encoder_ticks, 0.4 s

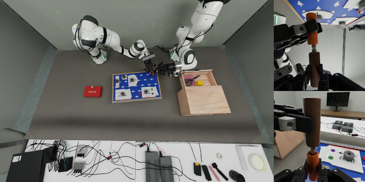R joints 30 41 51 -107 -122 111 125, 361 162 228, 86 38 -33, 40 -92 0, 22. L joints -30 -11 12 -157 -106 109 -34, 364 169 315, 10 -99 -8, 99 10 -4, 22. Camera 833 38 1054, -33 -4 -94, 0 100 -4
2388,2519,2624,827,655,3316,3467,22,1711,1920,2184,266,838,3284,1659,22

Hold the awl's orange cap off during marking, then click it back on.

2388,2521,2620,826,657,3313,3471,0,1709,1945,2180,285,859,3303,1617,0
